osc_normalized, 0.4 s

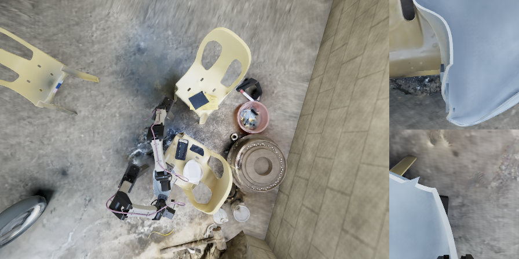R 283 -304 130, -8 0 -100, 16 -99 -2, 5. L 216 -101 212, -10 -15 -98, -16 -97 16, 62. Camera 309 198 1494, -2 4 -100, 90 43 0

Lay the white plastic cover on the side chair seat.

[0.000, 0.000, 0.000, 0.000, 0.000, 0.000, 1.00, -0.001, 0.000, 0.001, 0.001, 0.002, 0.002, -0.38]
